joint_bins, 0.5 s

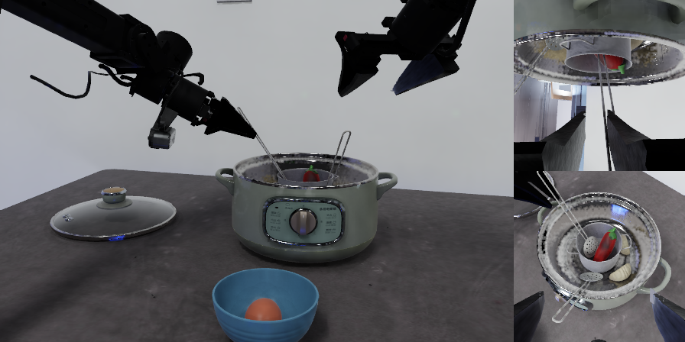R joints 21 94 97 -49 -16 -18, 409 -105 269, 50 50 -71, 70 -72 -1, 90. L joints -9 114 98 -29 49 -141, 485 87 193, 29 -83 -48, 94 35 -5, 18. Camera -201 -127 306, 93 27 -24, 28 -96 0

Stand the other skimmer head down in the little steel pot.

128 128 128 128 128 128 255 140 114 109 123 136 141 50
